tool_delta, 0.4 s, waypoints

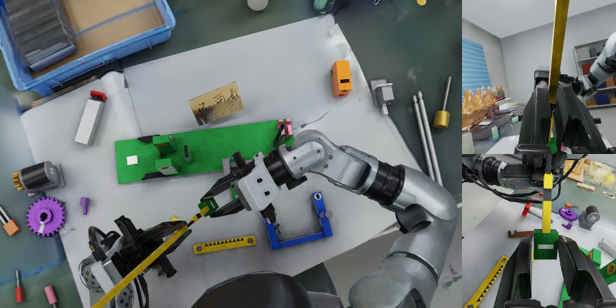R -30 659 38, -85 29 -44, -51 -21 84, 22. L -65 586 -1, 78 -53 33, 50 20 -84, 7. Camera 824, 0 98 18, 100 0 0

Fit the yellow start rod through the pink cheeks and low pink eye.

R499500500500500500478 L500500500500500500513
